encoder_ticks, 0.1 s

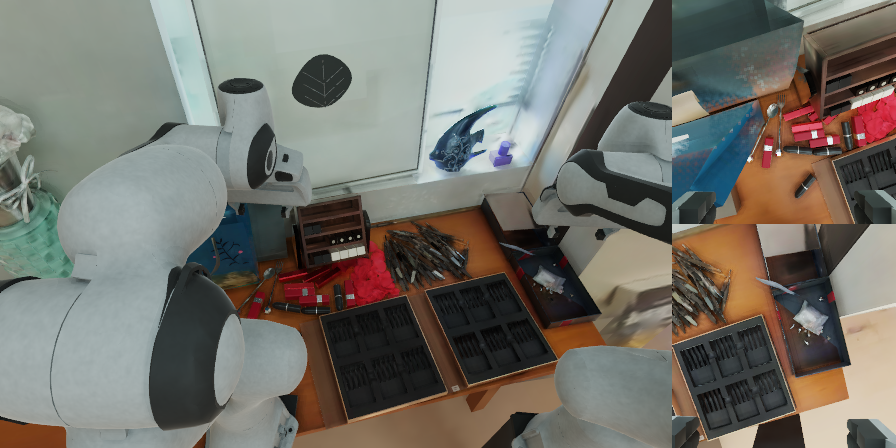R joints 0 -38 0 -160 -1 121 45, 323 -314 293, -3 -1 -100, 1 -100 1, 78. L joints 0 -37 0 -159 0 120 45, 325 313 302, -3 0 -100, 0 -100 0, 78. Camera -259 118 965, 65 5 -76, 8 -100 0
2047,1615,2048,227,2039,3420,2558,78,2050,1621,2052,238,2053,3412,2560,78

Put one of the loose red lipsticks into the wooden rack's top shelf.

2064,1622,2057,225,2046,3428,2553,38,2054,1599,2056,245,2057,3383,2566,78
